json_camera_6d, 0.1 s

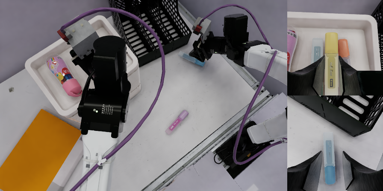R 205 -189 764, -67 -24 70, 51 -84 20, 36. L -146 -115 517, -54 -63 55, 79 -61 8, 24. Camera 753, -1 -27 -96
{"right": {"position": [0.205, -0.189, 0.764], "rotation": [-0.538, -0.489, -0.687, 0.509, -0.838, 0.198], "gripper": 0.036}, "left": {"position": [-0.146, -0.115, 0.517], "rotation": [-0.282, -0.482, -0.829, 0.792, -0.606, 0.082], "gripper": 0.024}}

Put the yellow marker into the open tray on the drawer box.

{"right": {"position": [0.202, -0.181, 0.765], "rotation": [-0.523, -0.477, -0.707, 0.479, -0.850, 0.219], "gripper": 0.036}, "left": {"position": [-0.145, -0.116, 0.513], "rotation": [-0.284, -0.473, -0.834, 0.792, -0.606, 0.074], "gripper": 0.001}}
